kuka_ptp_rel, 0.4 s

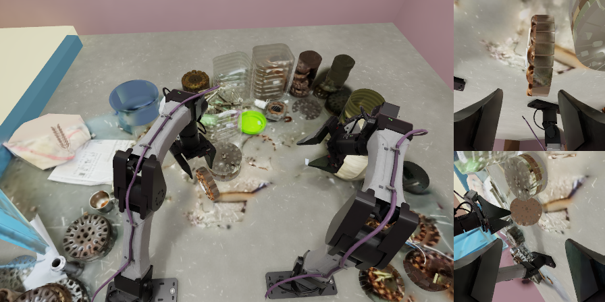R joints -31 91 86 -70 -46 18, 314 -267 235, 51 53 -67, -46 -49 -74, 75. L joints -21 126 121 -92 5 -51, 332 58 136, -15 -3 -99, 50 -87 -5, 67. Camera -85 -5 837, 57 -3 -82, -6 -100 0

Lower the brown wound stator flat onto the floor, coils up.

R: GRIP(75.2)
L: PTP_REL {A1 0.34, A2 1.39, A3 -2.81, A4 1.79, A5 2.68, A6 1.13}
L: GRIP(56.2)
